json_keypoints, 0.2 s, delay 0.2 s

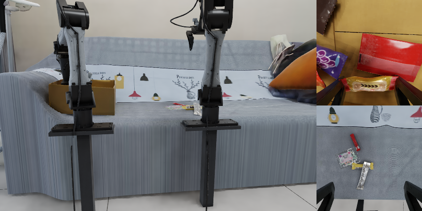R 272 -275 306, 46 -1 -89, 1 -100 2, 98. L 330 332 69, 22 -7 -97, -97 -7 -21, 67. Camera -790 80 226, 97 -14 -18, -14 -99 0
{"right": {"points": [216.2, -273.2, 412.4, 271.1, -215.9, 304.7, 272.8, -334.1, 307.5]}, "left": {"points": [303.9, 341.4, 185.6, 287.4, 329.2, 59.6, 372.1, 335.6, 77.8]}}

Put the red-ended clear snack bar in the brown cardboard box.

{"right": {"points": [216.1, -273.2, 412.4, 271.0, -215.9, 304.8, 272.6, -334.0, 307.6]}, "left": {"points": [306.8, 345.0, 194.6, 300.4, 333.4, 68.2, 380.9, 339.6, 91.5]}}
